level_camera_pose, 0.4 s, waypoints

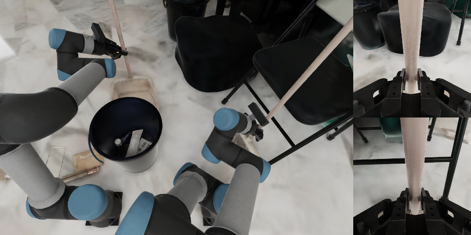R 363 764 400, 69 69 23, 35 -3 -94, 18. L -243 673 764, 71 57 42, 48 6 -88, 18. Camera 992, 2 86 51, 100 -2 0
R591691350569569523535497406018 L439668441571557542548506412018

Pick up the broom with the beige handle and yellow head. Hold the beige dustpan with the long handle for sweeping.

R594694351568570523535497406000 L439671441571557542548505412000
